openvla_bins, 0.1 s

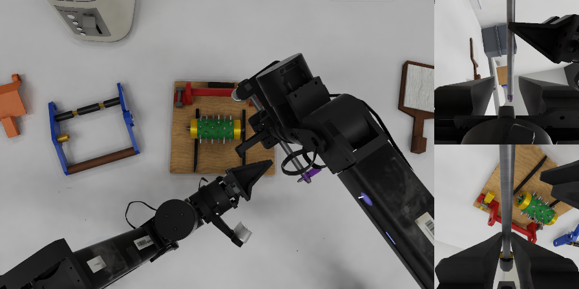R 90 -46 615, -17 -13 98, -83 55 -7, 12. L 85 35 621, 84 -55 6, 3 -7 -100, 34. Camera 759, 0 -24 -97

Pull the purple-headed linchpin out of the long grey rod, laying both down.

128 127 131 128 128 128 0 128 128 128 128 128 128 97
